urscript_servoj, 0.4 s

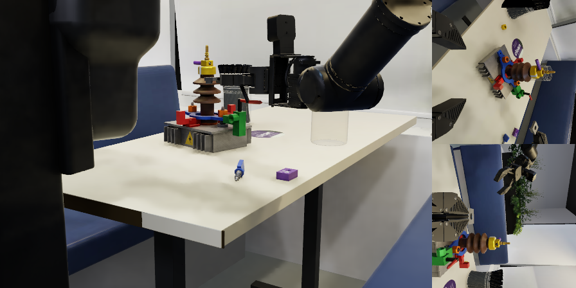R joints 17 -93 36 -130 -49 -41 12, 304 -101 202, 37 93 -6, 93 -38 -2, 8. L joints -62 126 -79 -136 68 5 -37, 313 301 202, 47 -64 -61, -80 -59 0, 84. Camera -680 -699 297, 83 53 -21, 54 -84 0
servoj([0.3019, -1.6242, 0.6347, -2.2623, -0.8499, -0.7215, 0.2125]) # right
rq_move(236) # right
servoj([-1.0754, 2.1931, -1.3874, -2.3678, 1.1804, 0.0795, -0.6495]) # left
rq_move(56) # left

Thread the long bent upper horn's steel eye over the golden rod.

servoj([-0.0375, -1.2051, 0.4206, -2.2839, -1.0180, -0.0944, 0.4366]) # right
rq_move(255) # right
rq_move(53) # left
